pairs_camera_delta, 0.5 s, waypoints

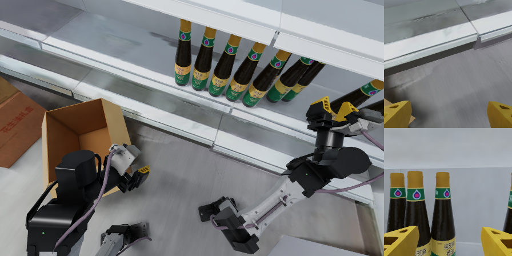R 410 -71 438, 27 -95 13, 96 27 -3, 54. L -176 109 501, 46 -26 85, 77 60 -23, 65. Camera 905, 11 -46 -88

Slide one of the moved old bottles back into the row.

R: position x=+98 y=+22 z=+4 rotation rx=-1.6 ry=+0.4 rz=+3.3 grip=+1 | L: position x=+0 y=+0 z=+0 rotation rx=+0.1 ry=+0.0 rz=+0.0 grip=+1
